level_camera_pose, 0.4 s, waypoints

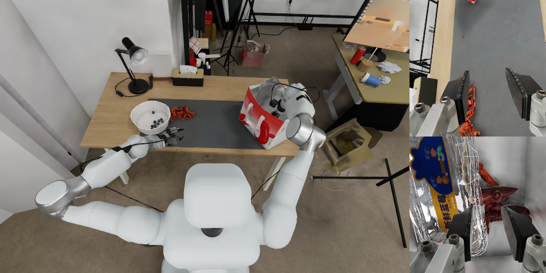R 446 1046 833, -3 98 19, 86 -7 51, 31. L -100 982 681, 60 51 62, 6 74 -67, 36. Camera 1151, 2 83 56, 100 -2 0
R612762458497598519586493551031 L475745420560551562506574433036

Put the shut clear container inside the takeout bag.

R610732454488590542573479565032
